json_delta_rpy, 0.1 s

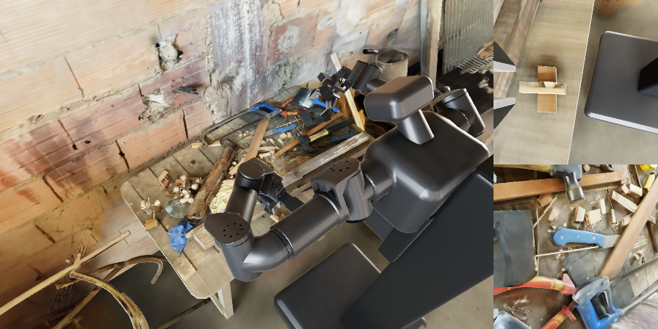R 540 -223 66, 18 62 -76, 97 -24 3, 107. L 221 262 110, -2 -19 -98, -22 96 -19, 27. Camera -222 693 1175, 49 -35 -80, -57 -82 0

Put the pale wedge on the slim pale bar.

{"left": {"position": {"x": 27.8, "y": -1.4, "z": -2.7}, "rotation": {"roll": 0.0, "pitch": -1.3, "yaw": 2.3}}}
